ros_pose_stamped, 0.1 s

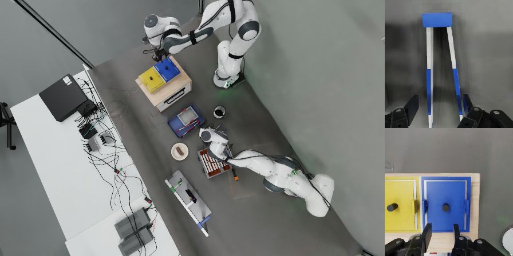R 398 -721 380, -5 -1 -100, -99 -15 5, 33. L 288 -139 19, -36 0 -93, 8 -100 -2, 65. Camera 563 -58 1479, -8 -15 -99, -86 50 0
right_pose: {position: {x: 0.3984, y: -0.7214, z: 0.3802}, orientation: {x: 0.757, y: -0.653, z: -0.015, w: 0.020}}
right_gripper: {position: 0.0331}
left_pose: {position: {x: 0.2880, y: -0.1391, z: 0.0192}, orientation: {x: -0.982, y: -0.040, z: 0.182, w: 0.005}}
left_gripper: {position: 0.0649}

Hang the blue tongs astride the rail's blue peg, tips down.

right_pose: {position: {x: 0.3983, y: -0.7214, z: 0.3802}, orientation: {x: 0.757, y: -0.653, z: -0.015, w: 0.020}}
right_gripper: {position: 0.0330}
left_pose: {position: {x: 0.2910, y: -0.1443, z: 0.0175}, orientation: {x: -0.984, y: -0.041, z: 0.176, w: -0.004}}
left_gripper: {position: 0.0653}
